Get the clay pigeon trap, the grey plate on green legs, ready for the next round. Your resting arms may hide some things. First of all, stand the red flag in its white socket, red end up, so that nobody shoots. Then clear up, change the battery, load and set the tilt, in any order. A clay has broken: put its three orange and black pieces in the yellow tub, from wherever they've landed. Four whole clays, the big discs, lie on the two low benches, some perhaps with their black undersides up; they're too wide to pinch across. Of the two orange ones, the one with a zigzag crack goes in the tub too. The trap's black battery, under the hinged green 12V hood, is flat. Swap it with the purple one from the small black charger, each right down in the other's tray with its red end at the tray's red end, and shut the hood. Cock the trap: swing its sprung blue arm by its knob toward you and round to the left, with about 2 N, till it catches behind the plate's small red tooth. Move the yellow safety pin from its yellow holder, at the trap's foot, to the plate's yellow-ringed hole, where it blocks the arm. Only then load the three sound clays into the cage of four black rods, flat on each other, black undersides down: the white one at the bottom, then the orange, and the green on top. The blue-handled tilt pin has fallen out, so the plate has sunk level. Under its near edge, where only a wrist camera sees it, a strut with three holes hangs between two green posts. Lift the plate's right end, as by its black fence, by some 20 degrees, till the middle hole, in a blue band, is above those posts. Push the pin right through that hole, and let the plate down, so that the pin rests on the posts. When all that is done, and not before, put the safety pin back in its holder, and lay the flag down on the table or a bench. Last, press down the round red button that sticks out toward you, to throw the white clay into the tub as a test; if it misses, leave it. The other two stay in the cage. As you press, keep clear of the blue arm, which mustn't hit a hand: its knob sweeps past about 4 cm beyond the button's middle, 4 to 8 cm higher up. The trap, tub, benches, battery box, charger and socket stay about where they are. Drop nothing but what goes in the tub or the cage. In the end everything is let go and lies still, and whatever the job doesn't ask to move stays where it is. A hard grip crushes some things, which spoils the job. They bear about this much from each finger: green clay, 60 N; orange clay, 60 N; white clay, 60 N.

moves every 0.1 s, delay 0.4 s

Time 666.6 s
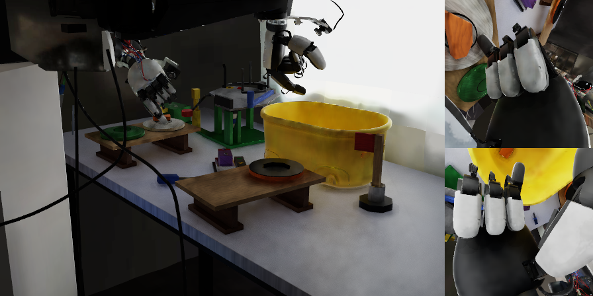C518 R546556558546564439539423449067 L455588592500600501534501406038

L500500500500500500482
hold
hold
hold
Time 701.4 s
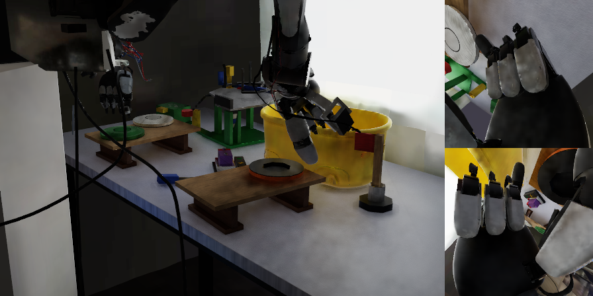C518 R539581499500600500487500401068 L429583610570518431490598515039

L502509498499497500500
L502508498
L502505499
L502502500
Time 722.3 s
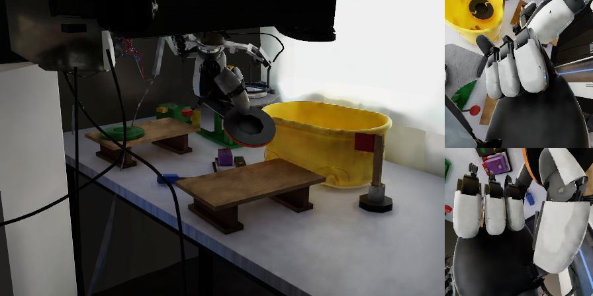C518 R505567524528584454532447421010 L495534576587543522493555417042

R509480520519506508493
R508480520520506508493
R508481521520506508493
R509480522519505508493
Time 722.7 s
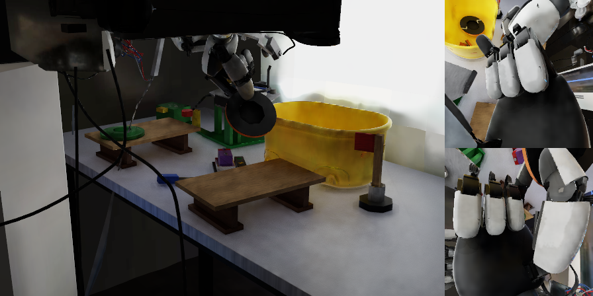C518 R507561530516595472530468410010 L497532571588543518494547412042

R509479523519504509493
R511479522519504509493
R514479521519505509493
R515479518518505510493
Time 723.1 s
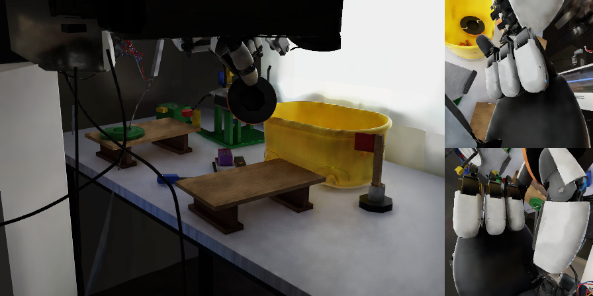C518 R509553538504600496526495403010 L497532571588543518494547412042

R515479517518504509493
R516480516519504510493
R516481516519503510493
R518483519518503511493
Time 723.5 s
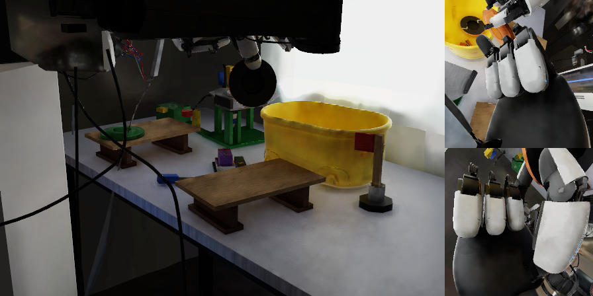C518 R512545547492597521520522405010 L497532571588543518495547412042

R519485523517502511493
R517489528516501510493
R511492529513500508493
R505494527510499507493
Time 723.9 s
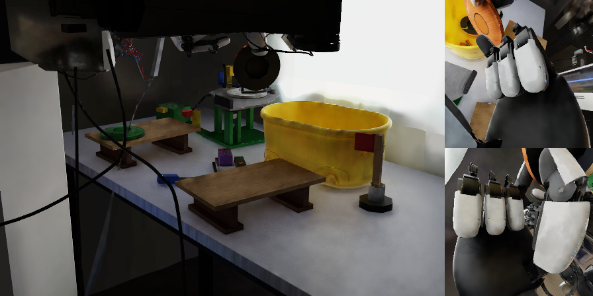C518 R516538553480587544511547412010 L497532571588543518495547412042

R501496519507499505493
R498496516506499504493
R497496515506499505493
R496496514505499504493
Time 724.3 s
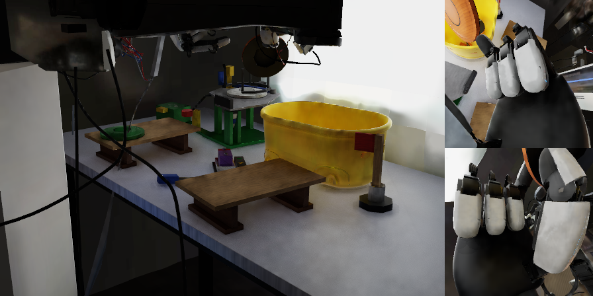C518 R523535562471575560502563423010 L497532571588543518495547412042

R497497512504499504493
R497497510504499503493
R497497510504499503493
R497497510504499503493
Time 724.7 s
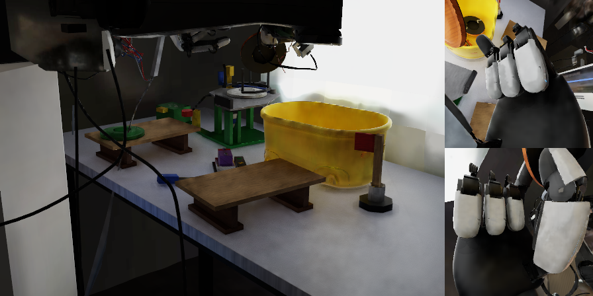C518 R522534567465568565499568427010 L497532571588543518495547412042

R497497510504499503493
R498497507503499502493
R499498504
R500498502
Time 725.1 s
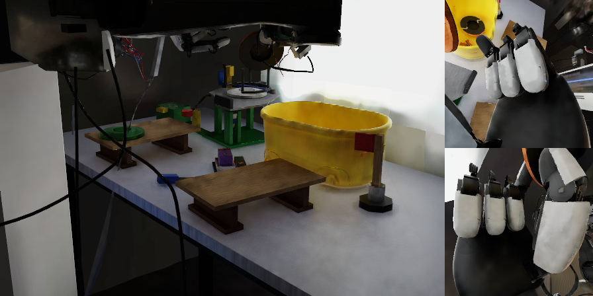C518 R522534570462564567496571430010 L497532571588543518495547412042

R500498501
R499498501
R499498501
R499498501
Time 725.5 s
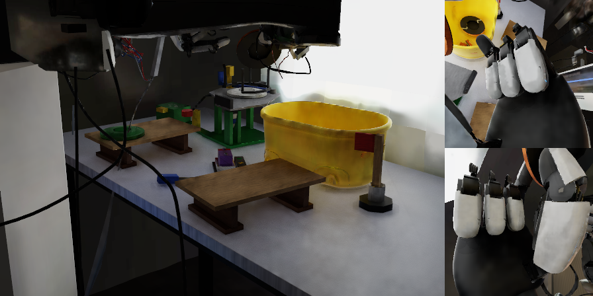C518 R521533572460561568495573432010 L497532571588543518495547412042

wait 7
L509505502496499499500
L516509503493498499500
L515510504494498500500
L514508503497499500500
L514507502
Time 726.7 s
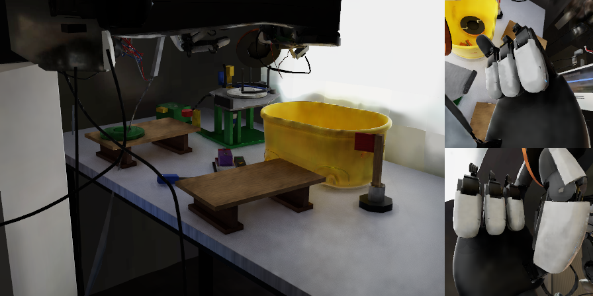C518 R521533572460561569495573432009 L497532571589543517495546412042

L514507503498500500500
L510504501
L508504501
L508503501
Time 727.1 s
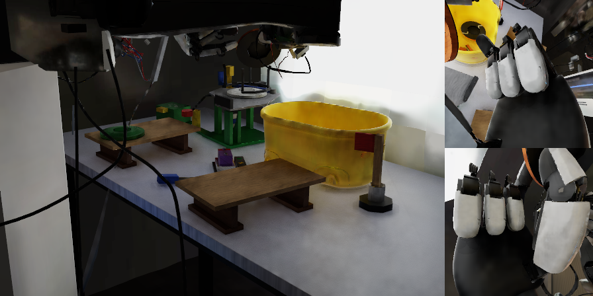C518 R521533572460561569495573432009 L502535572589543516497541409042

L508503501
L508503501
L508503501
L507503501
